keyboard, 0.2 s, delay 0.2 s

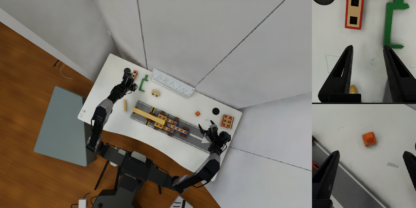R 369 1310 -8, -29 54 79, 95 9 29, 94. L -184 1314 292, 18 89 43, 96 -6 -28, 46. Camera 1430, 0 99 11, 100 0 0

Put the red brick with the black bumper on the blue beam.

R> d29 f4 k2 e5 l1 L> a1 f15 w9 i1 e1
